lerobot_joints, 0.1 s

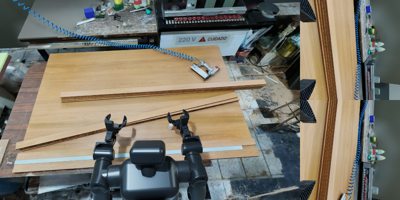R joints 20 -9 -5 -137 -8 39 7, 479 -230 217, 95 15 -29, 16 -99 1, 105. L joints 20 10 3 -139 9 39 -5, 471 214 220, 94 -17 -29, -18 -98 0, 105. Camera -108 -2 1424, 50 -3 -87, -6 -100 0
{"right_j1.pos": 19.9, "right_j2.pos": -8.9, "right_j3.pos": -4.7, "right_j4.pos": -137.1, "right_j5.pos": -8.3, "right_j6.pos": 38.6, "right_j7.pos": 6.6, "right_grip.pos": 100, "left_j1.pos": 20.5, "left_j2.pos": 10.2, "left_j3.pos": 3.1, "left_j4.pos": -138.5, "left_j5.pos": 9.5, "left_j6.pos": 39.3, "left_j7.pos": -5.1, "left_grip.pos": 100}

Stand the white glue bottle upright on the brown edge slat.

{"right_j1.pos": 20.1, "right_j2.pos": -10.2, "right_j3.pos": -5.7, "right_j4.pos": -137.6, "right_j5.pos": -9.1, "right_j6.pos": 39.7, "right_j7.pos": 8.6, "right_grip.pos": 83, "left_j1.pos": 20.5, "left_j2.pos": 10.2, "left_j3.pos": 3.1, "left_j4.pos": -138.5, "left_j5.pos": 9.5, "left_j6.pos": 39.3, "left_j7.pos": -5.1, "left_grip.pos": 100}
